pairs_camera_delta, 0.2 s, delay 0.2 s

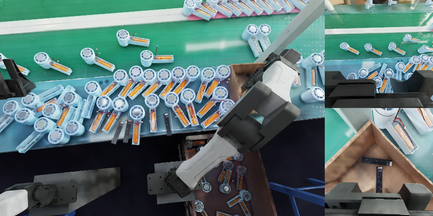R 370 -57 710, 22 7 97, 74 63 -21, 39. L -442 -64 504, -5 -44 90, 100 -6 3, 74. Camera 671, 0 -32 -95

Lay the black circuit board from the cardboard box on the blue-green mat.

R: position x=-1 y=+1 z=+4 rotation rx=+0.0 ry=+0.2 rz=-0.7 grip=-12 | L: position x=+0 y=+0 z=+0 rotation rx=-0.1 ry=+0.0 rz=+0.0
